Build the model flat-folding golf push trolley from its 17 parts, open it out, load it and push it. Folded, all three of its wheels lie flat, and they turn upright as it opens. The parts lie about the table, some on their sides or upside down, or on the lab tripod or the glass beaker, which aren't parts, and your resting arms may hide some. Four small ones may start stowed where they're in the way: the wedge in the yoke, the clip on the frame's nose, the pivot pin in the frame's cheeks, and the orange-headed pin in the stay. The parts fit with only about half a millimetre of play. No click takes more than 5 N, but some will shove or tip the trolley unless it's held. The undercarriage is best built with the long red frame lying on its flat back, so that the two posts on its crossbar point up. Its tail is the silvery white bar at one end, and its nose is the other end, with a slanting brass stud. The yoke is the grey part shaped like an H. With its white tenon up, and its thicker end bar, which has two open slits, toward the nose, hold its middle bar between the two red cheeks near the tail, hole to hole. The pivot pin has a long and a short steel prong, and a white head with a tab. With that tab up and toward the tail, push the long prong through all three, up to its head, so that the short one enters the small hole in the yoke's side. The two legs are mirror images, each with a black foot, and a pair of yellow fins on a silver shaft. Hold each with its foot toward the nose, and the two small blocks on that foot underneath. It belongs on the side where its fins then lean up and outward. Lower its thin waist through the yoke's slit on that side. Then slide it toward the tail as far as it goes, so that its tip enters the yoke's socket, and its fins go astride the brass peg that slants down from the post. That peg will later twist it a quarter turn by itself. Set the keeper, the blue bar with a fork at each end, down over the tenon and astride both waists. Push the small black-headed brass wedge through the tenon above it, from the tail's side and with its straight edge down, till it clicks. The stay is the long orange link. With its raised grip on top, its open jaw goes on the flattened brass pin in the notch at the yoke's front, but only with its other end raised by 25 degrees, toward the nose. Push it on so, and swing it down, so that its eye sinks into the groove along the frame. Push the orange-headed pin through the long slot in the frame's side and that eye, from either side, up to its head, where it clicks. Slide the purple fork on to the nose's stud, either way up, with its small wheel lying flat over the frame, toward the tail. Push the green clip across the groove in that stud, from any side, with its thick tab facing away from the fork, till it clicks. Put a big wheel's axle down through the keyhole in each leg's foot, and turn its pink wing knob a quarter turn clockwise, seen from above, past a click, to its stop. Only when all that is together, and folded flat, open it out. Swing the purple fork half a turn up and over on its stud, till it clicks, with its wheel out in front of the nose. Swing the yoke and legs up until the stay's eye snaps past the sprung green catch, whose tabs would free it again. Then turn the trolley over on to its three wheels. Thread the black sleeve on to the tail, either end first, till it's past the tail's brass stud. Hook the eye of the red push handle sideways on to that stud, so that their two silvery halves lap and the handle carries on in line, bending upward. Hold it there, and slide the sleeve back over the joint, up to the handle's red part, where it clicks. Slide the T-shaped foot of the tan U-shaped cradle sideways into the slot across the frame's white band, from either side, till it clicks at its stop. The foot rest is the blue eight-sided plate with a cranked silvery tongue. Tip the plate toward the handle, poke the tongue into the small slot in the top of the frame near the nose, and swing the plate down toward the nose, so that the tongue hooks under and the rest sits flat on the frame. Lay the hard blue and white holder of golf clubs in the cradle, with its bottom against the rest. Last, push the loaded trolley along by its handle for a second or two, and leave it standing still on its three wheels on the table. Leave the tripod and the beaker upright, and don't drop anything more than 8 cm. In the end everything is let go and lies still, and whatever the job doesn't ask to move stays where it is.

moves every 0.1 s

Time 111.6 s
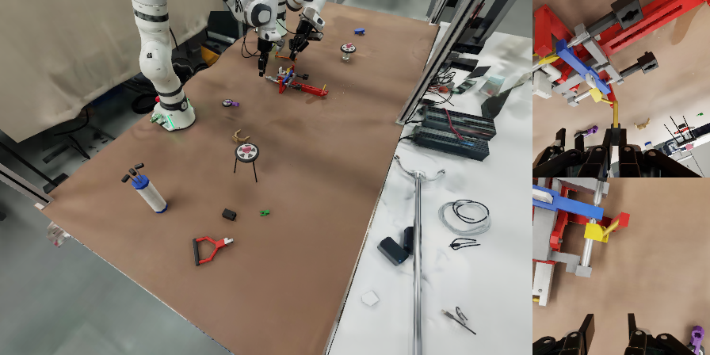C556 R492693550490597478477476406039e425557502 L531675557459567438558467426009e531554679

R510509502482508476500 L489516509508520473491
R505510507485504479500 L490511504507512481491
R502510521492503477500 L487509502507511486491
R510502510497503482500 L498510505505511489491
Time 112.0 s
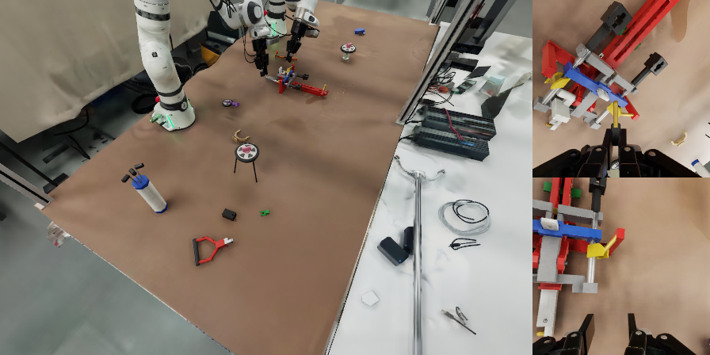C556 R495696554518590461461471413039e425559508 L526680559468582453531462413009e528554678

R506506518496501477500 L491511504508514484491
R503505514497502484500 L491508502505512487491
R504507528501498477500 L489511503509515485491
R504504522504499484500 L495509503507513489491
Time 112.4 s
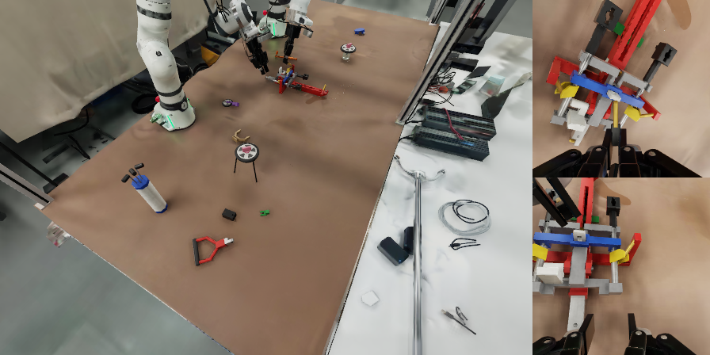C556 R497697563543581460454482413039e424561514 L521683561477592467504468406009e525555675

R502507531505497477500 L489512503511518484491
R502505521504499484500 L493509502507513489491
R507515516503497488500 L490513502512517487491
R513523504504499494500 L489518505516528484491
